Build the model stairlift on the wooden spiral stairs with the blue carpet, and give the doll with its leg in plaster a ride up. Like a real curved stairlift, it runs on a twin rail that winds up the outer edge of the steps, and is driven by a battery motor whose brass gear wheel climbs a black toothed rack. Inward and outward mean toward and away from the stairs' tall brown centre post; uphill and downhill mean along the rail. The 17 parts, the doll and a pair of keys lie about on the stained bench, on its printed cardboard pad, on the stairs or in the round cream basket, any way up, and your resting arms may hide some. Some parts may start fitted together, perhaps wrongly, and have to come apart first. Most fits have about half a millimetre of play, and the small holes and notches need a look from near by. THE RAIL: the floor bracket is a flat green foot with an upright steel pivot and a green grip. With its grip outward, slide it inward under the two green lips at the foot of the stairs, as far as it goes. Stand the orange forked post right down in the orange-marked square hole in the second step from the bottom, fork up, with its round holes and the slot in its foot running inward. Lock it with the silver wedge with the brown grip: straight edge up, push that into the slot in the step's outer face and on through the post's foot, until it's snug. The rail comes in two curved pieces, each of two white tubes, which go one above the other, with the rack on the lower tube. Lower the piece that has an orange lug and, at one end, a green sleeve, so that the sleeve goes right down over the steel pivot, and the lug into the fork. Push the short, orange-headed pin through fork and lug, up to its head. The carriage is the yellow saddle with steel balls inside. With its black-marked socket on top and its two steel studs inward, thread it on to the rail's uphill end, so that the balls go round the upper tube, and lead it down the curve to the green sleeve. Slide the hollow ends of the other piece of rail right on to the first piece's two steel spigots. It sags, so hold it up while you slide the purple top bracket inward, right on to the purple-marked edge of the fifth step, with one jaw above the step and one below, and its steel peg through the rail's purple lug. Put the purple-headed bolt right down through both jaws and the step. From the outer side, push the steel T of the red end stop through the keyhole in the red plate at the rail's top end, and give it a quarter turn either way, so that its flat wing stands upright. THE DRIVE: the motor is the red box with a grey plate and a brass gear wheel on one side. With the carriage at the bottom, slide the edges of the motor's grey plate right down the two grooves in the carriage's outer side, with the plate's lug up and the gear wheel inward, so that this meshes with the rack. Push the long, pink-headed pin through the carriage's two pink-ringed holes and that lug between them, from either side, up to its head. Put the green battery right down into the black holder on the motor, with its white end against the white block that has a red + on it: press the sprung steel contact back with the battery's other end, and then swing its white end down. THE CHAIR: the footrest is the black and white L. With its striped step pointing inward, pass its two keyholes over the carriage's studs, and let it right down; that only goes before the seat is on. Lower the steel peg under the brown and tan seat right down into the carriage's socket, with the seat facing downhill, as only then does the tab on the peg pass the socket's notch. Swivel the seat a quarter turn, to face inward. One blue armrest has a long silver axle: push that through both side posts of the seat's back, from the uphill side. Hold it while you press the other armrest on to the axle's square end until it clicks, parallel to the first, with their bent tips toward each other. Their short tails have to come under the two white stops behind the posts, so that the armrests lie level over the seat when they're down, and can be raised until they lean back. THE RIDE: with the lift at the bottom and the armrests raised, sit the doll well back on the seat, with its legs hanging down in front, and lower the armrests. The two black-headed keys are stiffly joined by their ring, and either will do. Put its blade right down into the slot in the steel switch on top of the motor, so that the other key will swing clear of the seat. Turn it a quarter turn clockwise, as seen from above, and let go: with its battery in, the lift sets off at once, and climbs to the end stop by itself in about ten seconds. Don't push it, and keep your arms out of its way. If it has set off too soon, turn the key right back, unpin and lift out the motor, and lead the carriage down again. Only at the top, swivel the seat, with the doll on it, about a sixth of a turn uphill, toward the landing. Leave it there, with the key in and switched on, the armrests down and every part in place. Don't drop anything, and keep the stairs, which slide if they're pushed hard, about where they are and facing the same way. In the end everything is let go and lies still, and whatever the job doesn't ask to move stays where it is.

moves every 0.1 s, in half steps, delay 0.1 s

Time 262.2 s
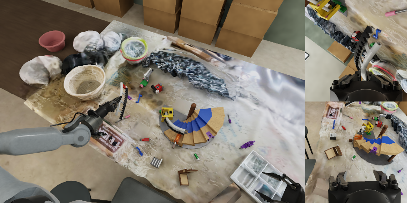C558 R595676276452570552557480580069e595619153 L462691381549535580420555525012e354628294

L619476450508526521490
L618476448510526520490
L614474447512526520490
L613474443512526520490e566488564
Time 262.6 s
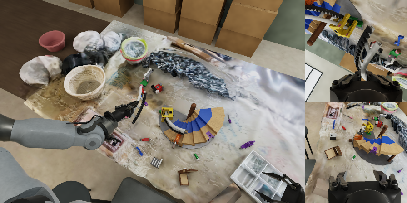C558 R595676276452570552557480580069e595619153 L485687371557539573419540542012e365623309

L610474442512524520490e569494561
L611476437514524519490
L610476434516526520490
L608478434516524520490
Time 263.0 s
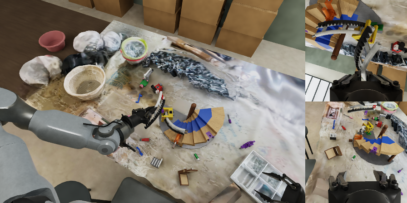C558 R595676276452570552557480580069e595619153 L510683358563542565423521560012e384619323

L607476437518524518490
L609476436519524515490e612482543
L606480443523522514490e621486537
L608484440523520514490
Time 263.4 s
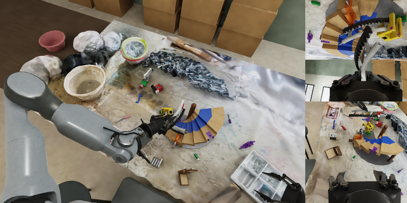C558 R595676276452570552557480580069e595619153 L529680346567542561431505572012e404615332

L609494444525520514490
L612496448526520511490
L609510465529520508490
L607516476531520506490
